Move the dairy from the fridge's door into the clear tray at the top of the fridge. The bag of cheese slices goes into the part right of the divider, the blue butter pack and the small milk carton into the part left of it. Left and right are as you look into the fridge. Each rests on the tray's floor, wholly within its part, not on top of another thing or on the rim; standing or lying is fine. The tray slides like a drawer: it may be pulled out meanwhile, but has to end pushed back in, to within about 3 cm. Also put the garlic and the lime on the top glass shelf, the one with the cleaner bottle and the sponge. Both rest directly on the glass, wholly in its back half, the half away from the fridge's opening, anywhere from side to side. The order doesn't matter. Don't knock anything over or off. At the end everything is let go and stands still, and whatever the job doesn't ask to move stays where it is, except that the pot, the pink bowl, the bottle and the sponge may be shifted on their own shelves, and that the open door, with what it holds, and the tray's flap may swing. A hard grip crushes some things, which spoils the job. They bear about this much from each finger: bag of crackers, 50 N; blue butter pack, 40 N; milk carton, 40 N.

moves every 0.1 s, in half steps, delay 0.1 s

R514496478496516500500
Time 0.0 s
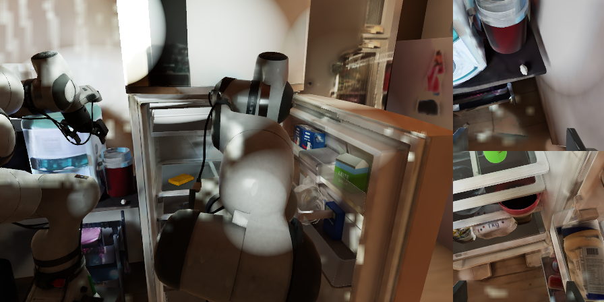C518 R531583467501588547600502494089e506569327 L381581503504587549600499495089e392534351

R528490457494532501500
R539484435490548501500
R550478420490556499500
R553474414490560499500e385526520
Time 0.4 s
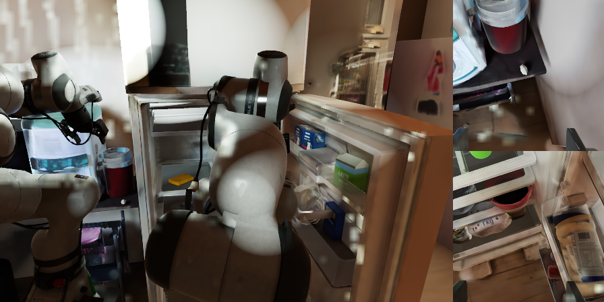C518 R534583462505590543598504481089e501569327 L381581503504587549600499495089e392534351

R553474412490560499500e386522526
R551474412490560499500
R547474413490560501500
R545474417490556501500
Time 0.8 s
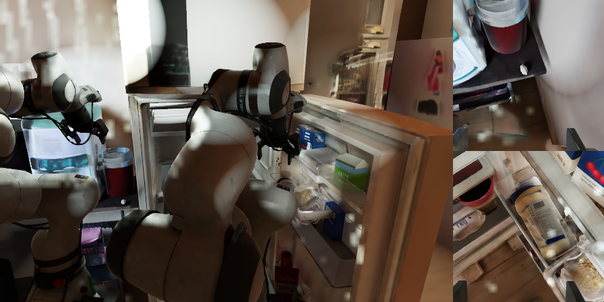C518 R542580450516593534587503450089e485571331 L381581503504587549600499495089e392534351

R548476420490554499500
R540480441492538499500
R532486462494524499500
R526490475496512498500e474484519
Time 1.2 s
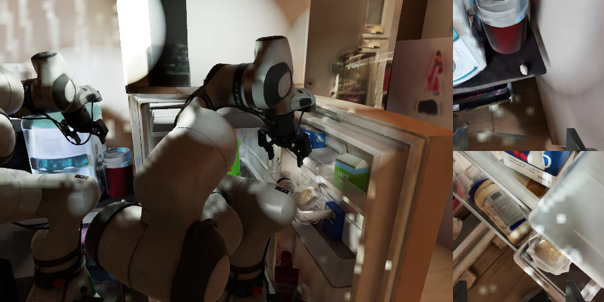C518 R548578442523593528575501434089e477571335 L381581503504587549600499495089e392534351

R524492483496508500500e482480516
R527490485498506500500
R531490487
R537488488
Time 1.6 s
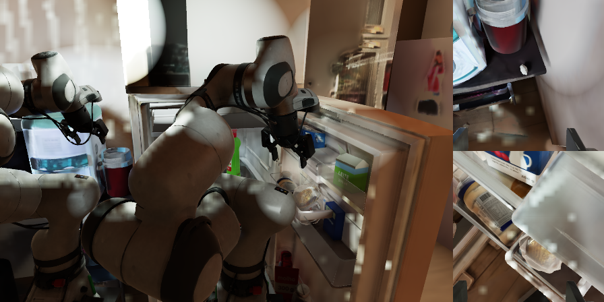C518 R549578441523594526573501432089e475571336 L381581503504587549600499495089e392534351

R541488490
R553488490502500496500
R563488491503500494500e478474520
R579488490505500489500e474472523
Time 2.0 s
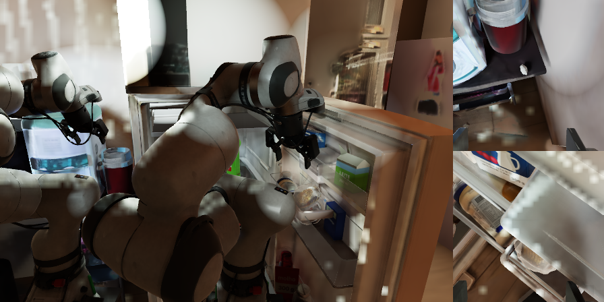C518 R552578440522594527573502432089e475569336 L381581503504587549600499495089e392534351

R591490488505502487500
R607490489504502485500
R618490491506502483500
R622492497506502483500
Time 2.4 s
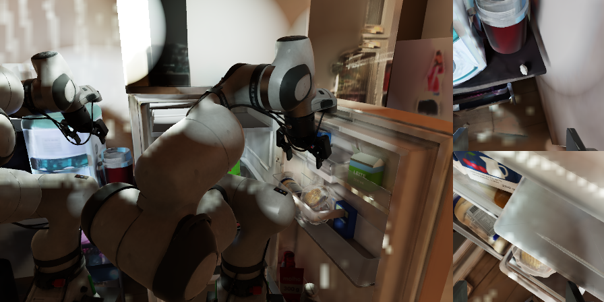C518 R561578439524592530573503432089e474566338 L381581503504587549600499495089e392534351

R625492501506500483500e497436526
R625494507508500483500e503430526
R624494509508500483500
R624494511508502483500
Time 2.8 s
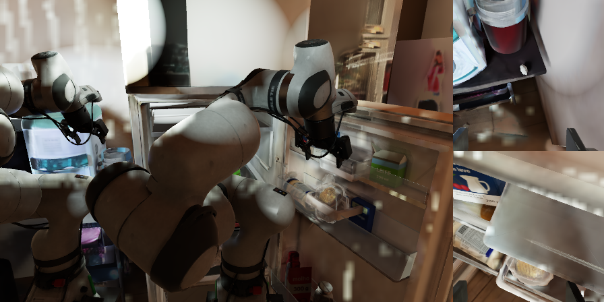C518 R576577441529589535573503432089e475560339 L381581503504587549600499495089e392534351

R622494513506502483500
R610494516506500485500
R602494517506500485500
R595492520507500487500
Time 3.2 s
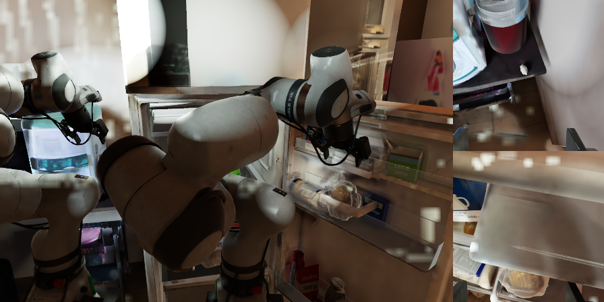C518 R590578444535585540573502431089e478552341 L381581503504587549600499495089e392534351

R589492523507500487500
R575490522505498489500
R565490523503498492500
R554490520501498492500
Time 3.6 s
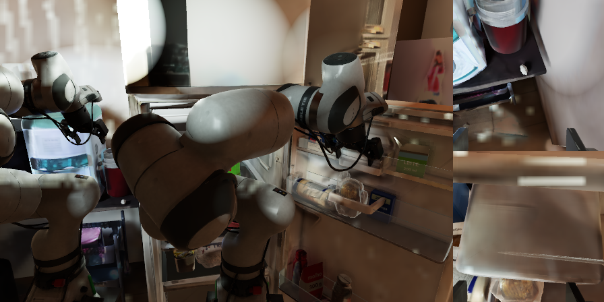C518 R600578447539581543572502431089e483545343 L381581503504587549600499495089e392534351

R550490519501498492500
R548490519501498492500e543468506
R548490519503498494500e543470506
R526506503504496496500
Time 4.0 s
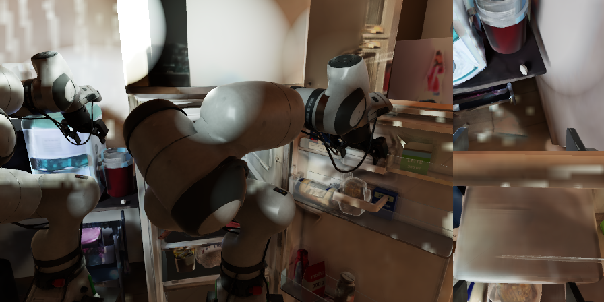C518 R605578450540580544573501432089e487541344 L381581503504587549600499495089e392534351

R502524486504494498500
R496522482504494498500
R484530480506492495500
R476532478506490495500
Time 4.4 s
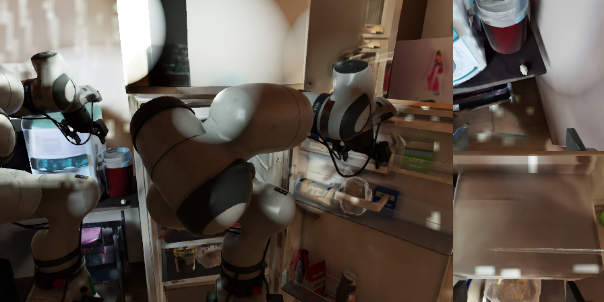C518 R605582449538580546574503433089e488542343 L381581503504587549600499495089e392534351

R472534479508490495500
R476522482507492493500
R479518488507490493500e479562472
R481516494507490493500e485560471
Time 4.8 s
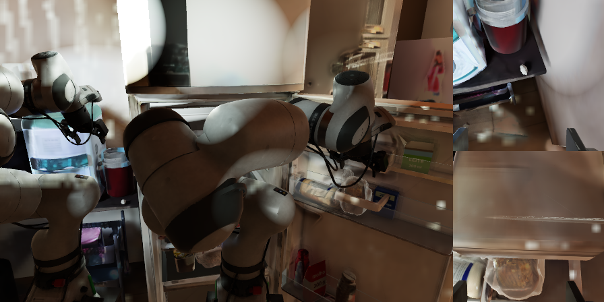C518 R602587447536580548577504436089e485546341 L381581503504587549600499495089e392534351

R481516496505490493500
R484514500505490493500
R484512500505490493500
R486512499505492493500
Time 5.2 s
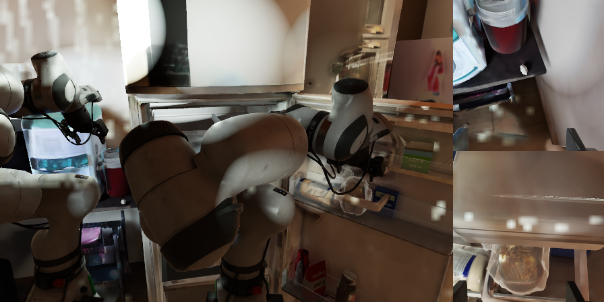C518 R601590447535579550579504438089e484550339 L381581503504587549600499495089e392534351

R488512497505492493500
R490508497505494493500e490548481
R494504497505496493500e492544483
R496498496505496493500
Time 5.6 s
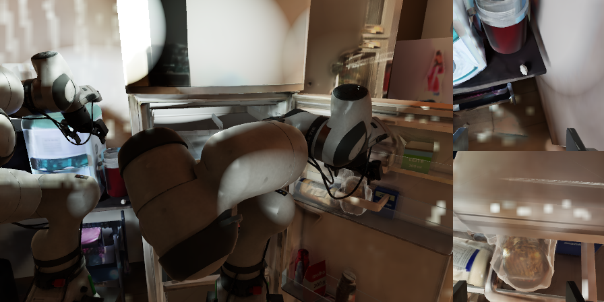C518 R599593447534579552580504441089e484553338 L381581503504587549600499495089e392534351

R494494499506496495500
R496494500506498495500
R496494500504498496500
R496496500
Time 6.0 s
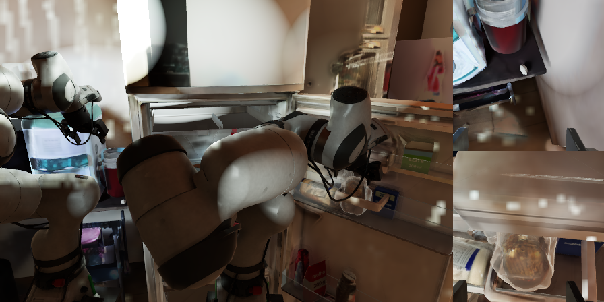C518 R599593447535577553581504441089e484555337 L381581503504587549600499495089e392534351

R498496500
hold
hold
hold
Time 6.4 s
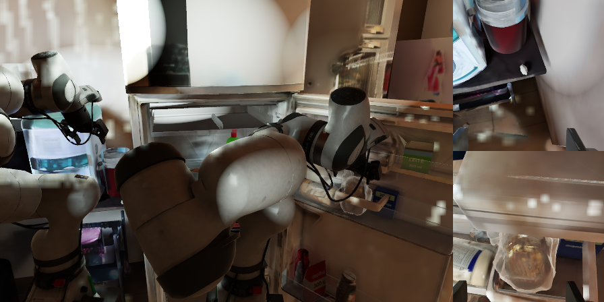C518 R598592447535576554581504442089e483557336 L381581503504587549600499495089e392534351

hold
hold
hold
hold
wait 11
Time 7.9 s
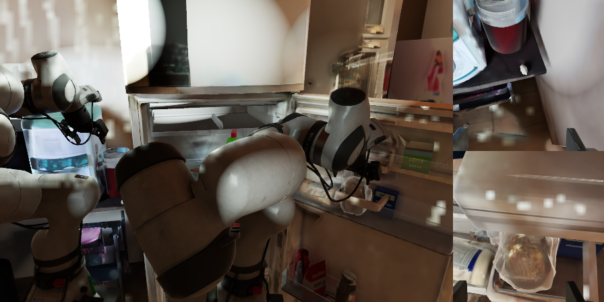C518 R598592447535577554581504442089e484557336 L381581503504587549600499495089e392534351

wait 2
R511512511502496498500
R523528524502494496500
R532540539503490494500
R536548553505488491500
R534550557505488493500
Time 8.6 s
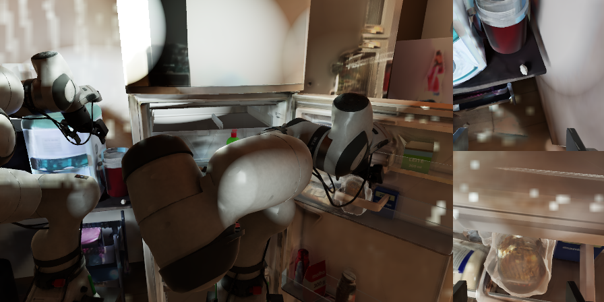C518 R601596448536576555583502444089e486554336 L381581503504587549600499495089e392534351

R532548553503490494500e585442505
R529540545504492496500e577452508
R526532539504494496500
R528524533506498495500
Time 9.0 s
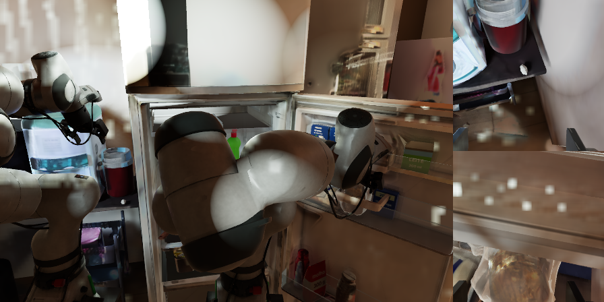C518 R605603454535574557586500448089e496547337 L381581503504587549600499495089e392534351

R527522531504500496500
R521514524
R514506519e535484504
R510498515e526496499
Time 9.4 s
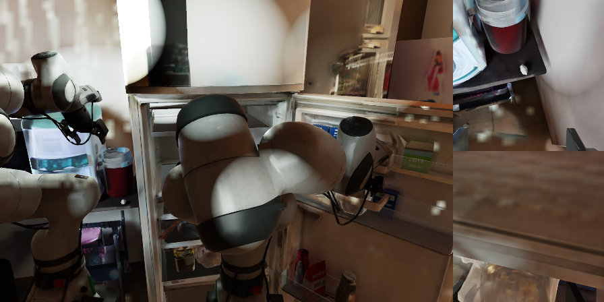C518 R608608456535574557586498450089e502542339 L381581503504587549600499495089e392534351

R508492515506502499500
R506490515508502501500
R504488516508502501500
R501490514506500501460
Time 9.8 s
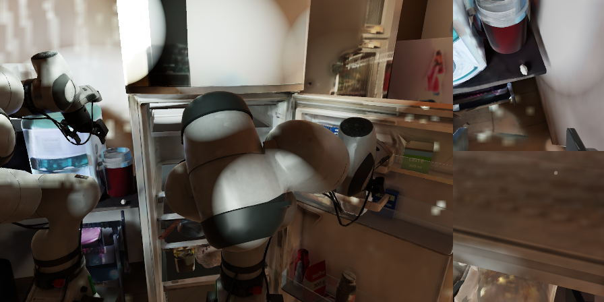C518 R609608457536574557586498449089e503541339 L381581503504587549600499495089e392534351

R501492510504500500460
R501494506502500500460
R498496502502500500460
R498498500502500500460
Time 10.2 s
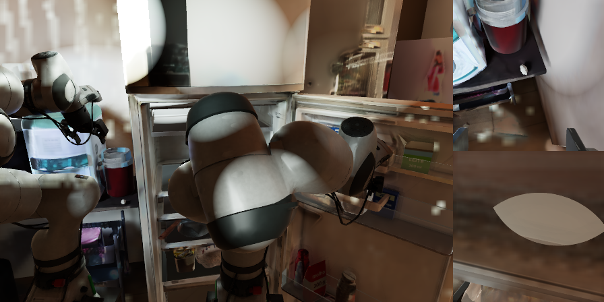C518 R609607458536573558586499449077e505541339 L381581503504587549600499495089e392534351

R498498500502500500460
R498498500502500500460
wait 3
R496498502
R494480499510492495490
R490460497519484492490
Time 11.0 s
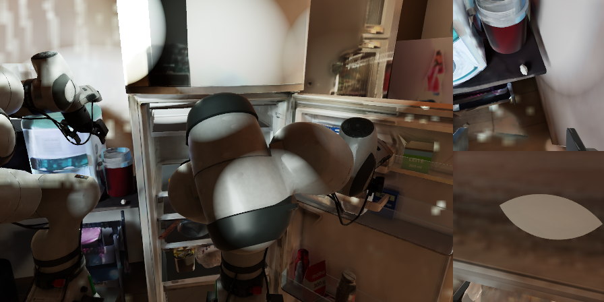C518 R609607458536572559586499449077e505543338 L381581503504587549600499495089e392534351

R487448491529476487490
R481442490537470486490
R475448489543468485490
R471452489547466485490
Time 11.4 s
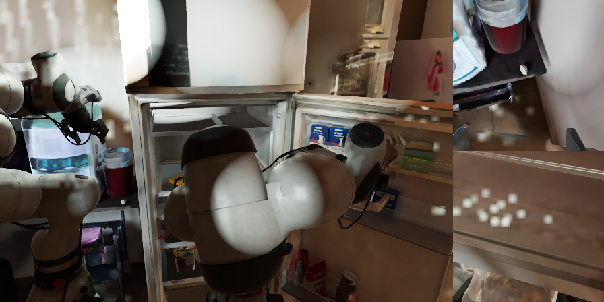C518 R610601456534561572591499458077e502558331 L381581503504587549600499495089e392534351

R469456489549464485490
R467456489549464485490
R470454487551466485490e459670494
R476454482553468486490e462650506
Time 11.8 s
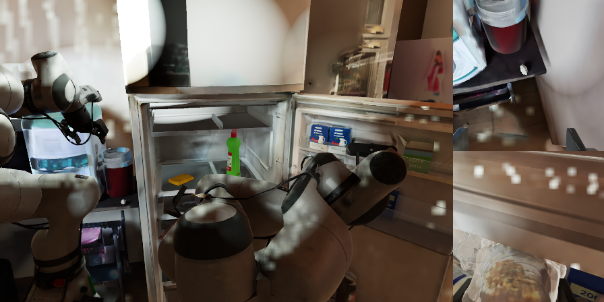C518 R608599455526544586595501470077e499580326 L381581503504587549600499495089e392534351

R481458476553470486490
R485464469551474487490
R490460467555480486490e468580518
R496454462557486486490e468554518
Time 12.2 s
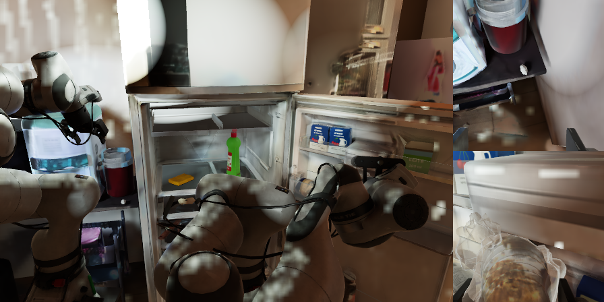C518 R605596453514518597599503485077e495597327 L381581503504587549600499495089e392534351

R497448452545492489490
R498448444533498490490
R494440440520500496490e451488513
R490432441510502499490e449464511
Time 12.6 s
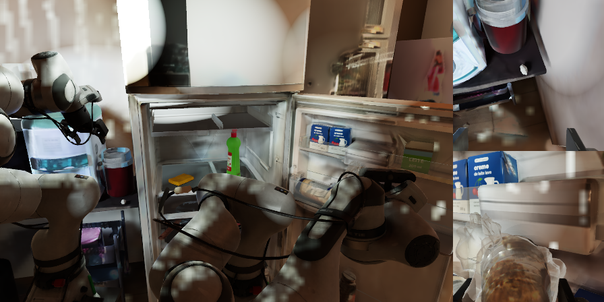C518 R606592448513501599599503487077e491601329 L381581503504587549600499495089e392534351

R482436444492500503490
R474446446477498507490
R463452454465496514490e443364516
R452462463458494519490e440344526
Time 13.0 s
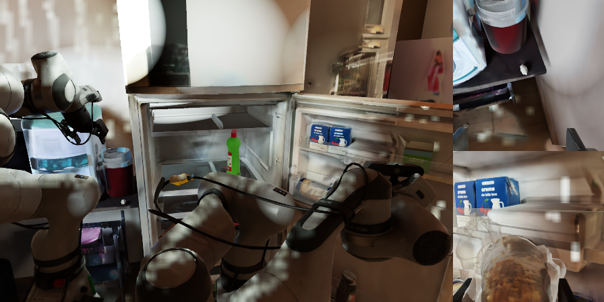C518 R603583440513506599599504487077e483593331 L381581503504587549600499495089e392534351

R441482474452494523490
R434504481447494528490
R432516489451494531490
R437518497459496531490e453374551
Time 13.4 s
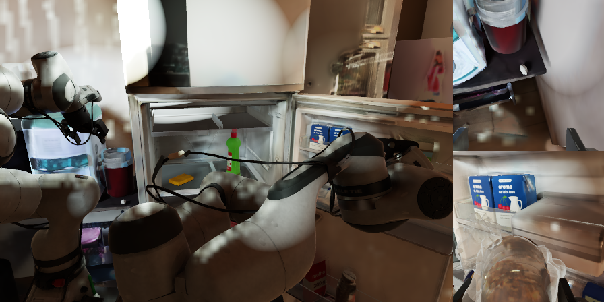C518 R596580437510527596599508488077e477579333 L381581503504587549600499495089e392534351

R446514500467498528490e463390548
R464512500476498521490
R470512503480500520490
R470510505484498518490
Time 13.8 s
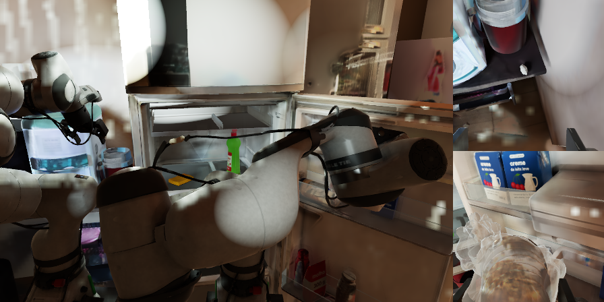C518 R589581437505543590598516487077e472568338 L381581503504587549600499495089e392534351

R469506507486498518490
R468502505488498517490
R470500505488500515490
R470500505488500515490e483450530
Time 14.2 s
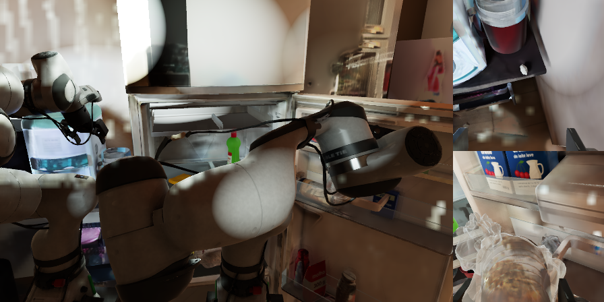C518 R586583438502549587597520486077e471564340 L381581503504587549600499495089e392534351

R472500505488500515490e483452530
R478502502491500513490
R484502502493500511490
R486500501497500508490
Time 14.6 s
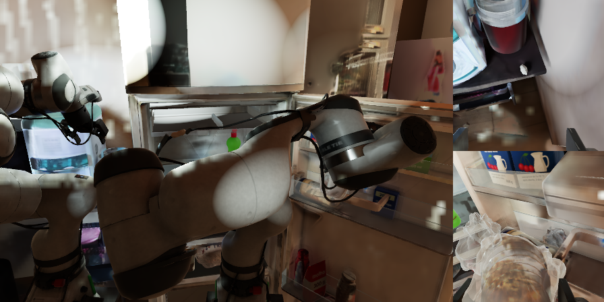C518 R584583438501553585596523485077e470562341 L381581503504587549600499495089e392534351

R488498503499500508490
R488496503499500508490
R488496503499500508490
R490498501499500506490
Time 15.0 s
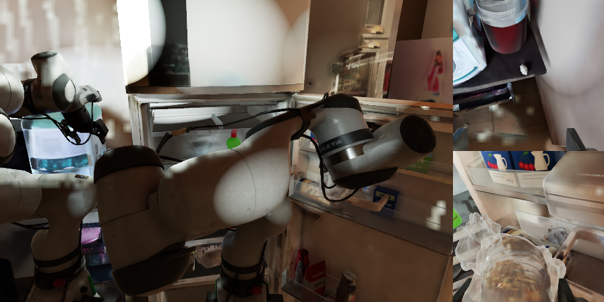C518 R583583439500553585596524485077e470560342 L381581503504587549600499495089e392534351

R496500498
hold
hold
hold
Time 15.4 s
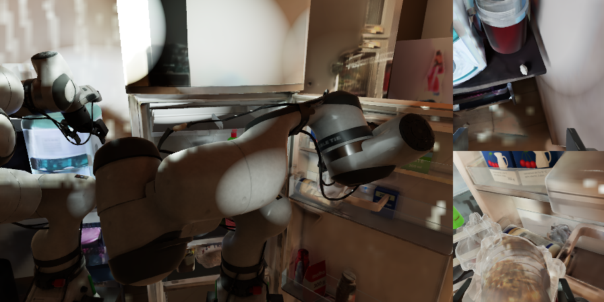C518 R582583439499554584595527484076e469558344 L381581503504587549600499495089e392534351

hold
hold
hold
R500496500e504502496
R498496502500500502490e506502495
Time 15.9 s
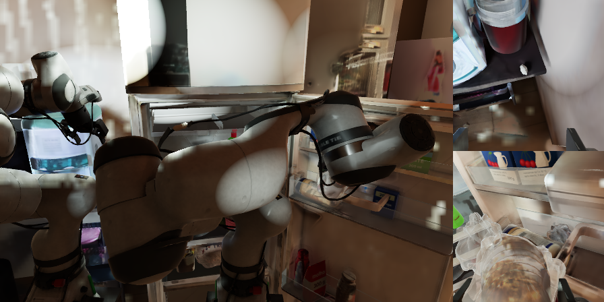C518 R582583438499554584595526484076e469558344 L381581503504587549600499495089e392534351

R499496506501500506490e509502493
R497496512501502510490e513504489
R498496518499506514490e519504486
R497496525500508520490e522506482
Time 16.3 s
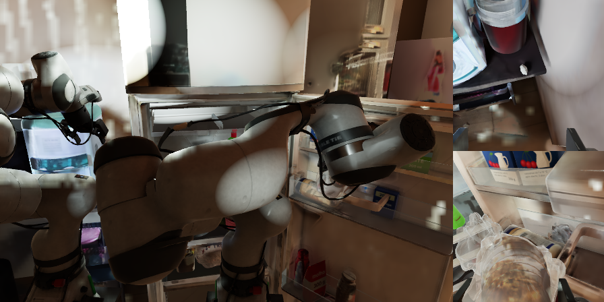C518 R582583439498554584595528484076e469558344 L381581503504587549600499495089e392534351

R495496529499510524490e528506479
R496494535499512526490e532508477
R496492539499514528490e533510474
R496492543497516530490e537512472
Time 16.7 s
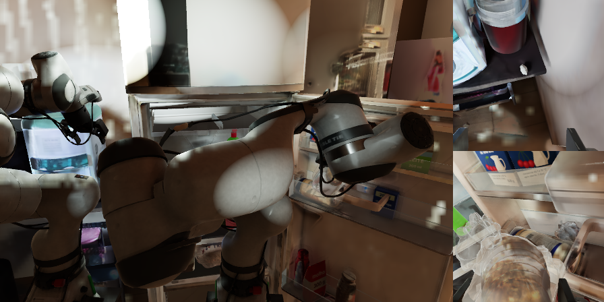C518 R580583443494554584589540480076e473558341 L381581503504587549600499495089e392534351

R497490547497520532490e539514472
R497490551498520534490e543516469
R494490553498522536490e545518469
R492490555496524539490e547522469
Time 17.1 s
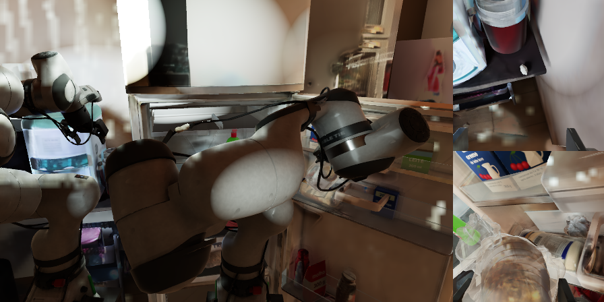C518 R578582448490555583579555473076e478558338 L381581503504587549600499495089e392534351

R488490558496524541490e549524469
R484490560496526541490e551526468
R480490562494526543490e553530468
R475490565495526545490e555532468
